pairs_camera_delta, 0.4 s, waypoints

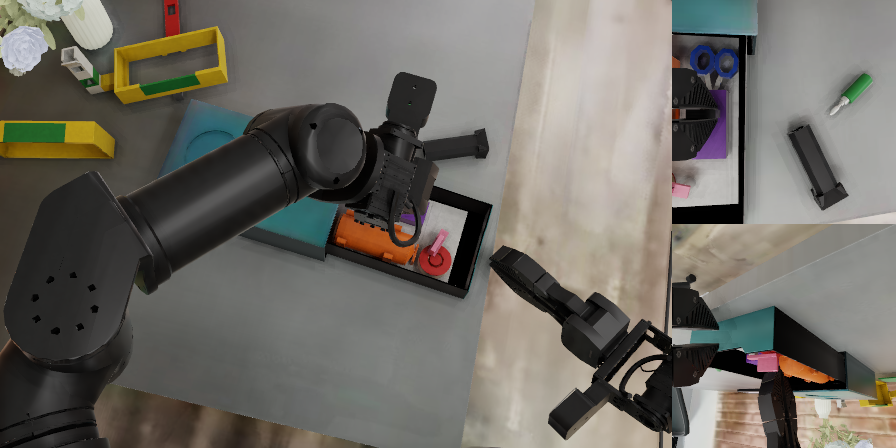R 227 50 898, -63 -56 54, -22 -53 -82, 13. L 80 -31 906, 6 12 99, 95 30 -9, 8. Camera 901, 0 -31 -95

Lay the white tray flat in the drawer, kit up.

R: position x=+0 y=+0 z=+0 grip=-1 | L: position x=-2 y=-1 z=+1 rotation rx=-0.1 ry=-0.2 rz=-0.1 grip=+14
